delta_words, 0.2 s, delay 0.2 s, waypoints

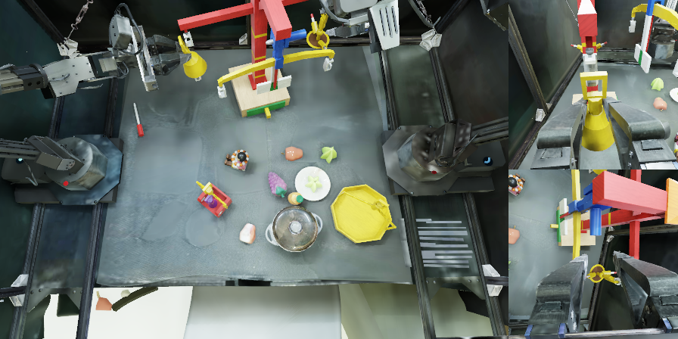R 127 416 396, -57 78 28, -28 -50 82, 27. L -163 586 466, 95 11 29, 29 2 -96, 14. Camera 828, 0 96 29, 100 0 0

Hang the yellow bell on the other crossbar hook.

R right 0 tipaway 0 open 1 L right 3 away 3 tipaway 0 close 14
